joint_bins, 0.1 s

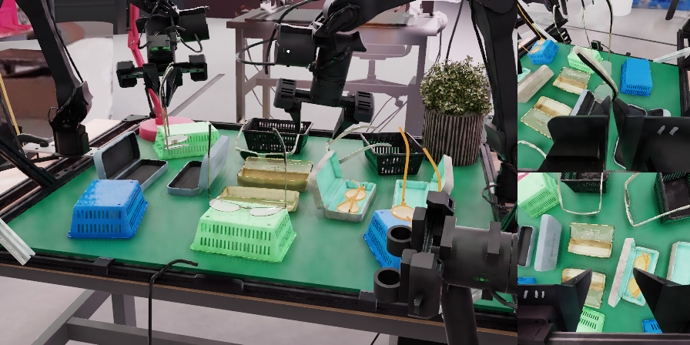R joints 18 106 87 -66 24 98, -47 -90 139, 36 21 -91, 19 -97 -15, 63. L joints 19 75 53 -63 48 86, -51 210 178, -68 -32 -66, -37 93 -6, 3. Camera -1178 -266 485, 91 23 -35, 25 -97 0

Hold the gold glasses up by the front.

128 132 132 131 133 122 208 137 139 136 123 131 140 0
